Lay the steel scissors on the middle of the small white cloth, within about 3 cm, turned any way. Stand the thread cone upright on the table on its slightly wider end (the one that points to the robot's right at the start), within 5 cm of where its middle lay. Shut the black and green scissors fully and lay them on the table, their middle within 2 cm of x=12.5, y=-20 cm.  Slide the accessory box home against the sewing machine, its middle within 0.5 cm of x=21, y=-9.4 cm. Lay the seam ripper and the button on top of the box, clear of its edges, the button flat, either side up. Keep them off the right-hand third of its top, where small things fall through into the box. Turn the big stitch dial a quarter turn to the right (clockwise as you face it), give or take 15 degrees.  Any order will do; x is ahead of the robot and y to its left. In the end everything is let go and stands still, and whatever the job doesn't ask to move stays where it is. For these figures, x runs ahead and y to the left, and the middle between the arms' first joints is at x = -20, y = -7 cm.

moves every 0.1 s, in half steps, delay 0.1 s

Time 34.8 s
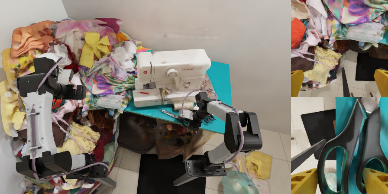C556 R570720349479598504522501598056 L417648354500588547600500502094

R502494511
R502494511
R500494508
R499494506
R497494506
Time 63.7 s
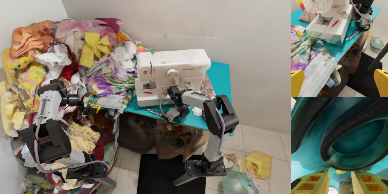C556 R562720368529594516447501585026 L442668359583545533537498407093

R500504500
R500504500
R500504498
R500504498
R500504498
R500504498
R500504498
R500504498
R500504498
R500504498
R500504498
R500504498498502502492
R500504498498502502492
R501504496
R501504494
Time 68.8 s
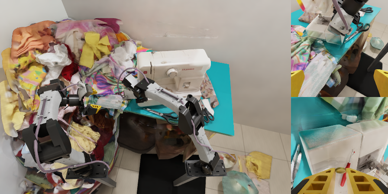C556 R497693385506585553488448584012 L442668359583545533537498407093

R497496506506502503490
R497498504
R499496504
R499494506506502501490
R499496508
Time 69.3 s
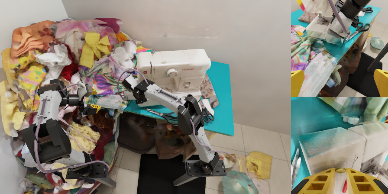C556 R497696386505584554488447584012 L442668359583545533537498407093

R499498506
R499498504
hold
hold
hold
R500498500502502500514
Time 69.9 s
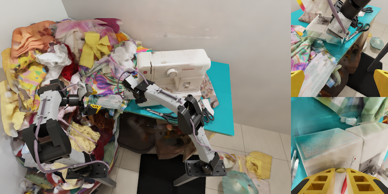C556 R497696386505583555489446583012 L442668359583545533537498407093

R500498500500502500511
R500498498500500500508
R501504492
R501504494
R499504494
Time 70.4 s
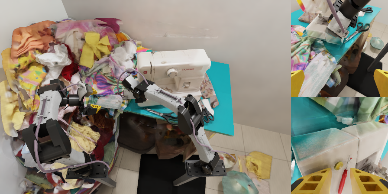C556 R497695387506582557490444582023 L442668359583545533537498407093

R490470486501498506500
R477436479504496511500
R481412470504498511500
R480388466508498514500
R496400469506504523500
R522418472500510531500
R542434473496514530500
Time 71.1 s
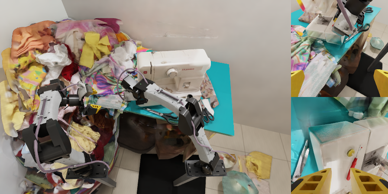C556 R500692379508587549489452587023 L442668359583545533537498407093

R552450473491516535507
R557462476489518539507
R540460481491514535500
R534462480491514537500
R535472476490514541500
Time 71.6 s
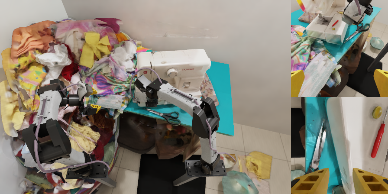C556 R514694373503593536504464593029 L442668359583545533537498407093

R530470479493512535500
R532474482491512535507
R530482481491514539507
R523480484492512533500
R525484484491512535500
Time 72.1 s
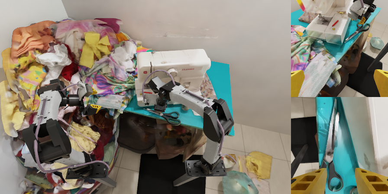C556 R526700367493597521520481596036 L442668359583545533537498407093

R525490484491512537500
R523486488494510533500
R516488493496508532507
R505488495498506530507
R507490495499506528500
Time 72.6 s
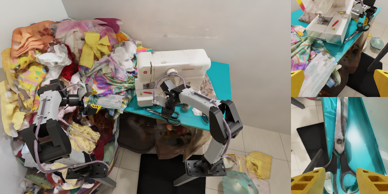C556 R534708362482598509531497595042 L442668359583545533537498407093

R500480502504504523500
R488478510508500520500
R481476517511498516500
R480478519512498512500
R482482519512498510500
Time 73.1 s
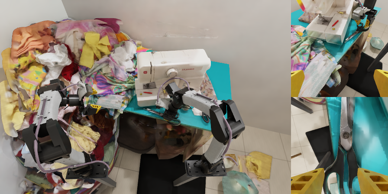C556 R535712360476597505534504594042 L442668359583545533537498407093

R484488519513498508500
R484492517509498508500
R485496515509500506500
R483496517507500505500
R485492515507500505500
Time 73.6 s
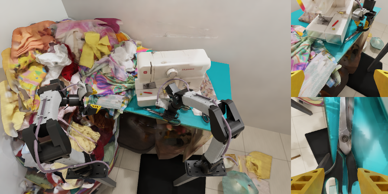C556 R535714360475597506534503594042 L442668359583545533537498407093

R485486515509498506500
R484480517511498506500
R484480517511498506500
R487480516511498506500
R487480516511498506500
R490482512507498505500
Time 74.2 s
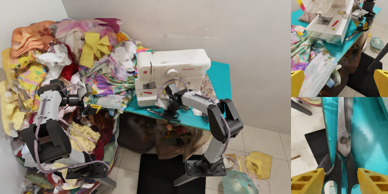C556 R534714361474596507534502594042 L442668359583545533537498407093

R492482509505500505500
R492484509505500505500
R492484509506500503500
R495484507506500503500
R497486507
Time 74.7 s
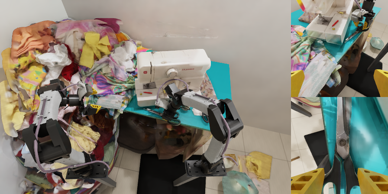C556 R534714362473596508534502594042 L442668359583545533537498407093

R497488506
R497494504
R497496504
R499498504
R499498504
R497498504
R498498502
hold
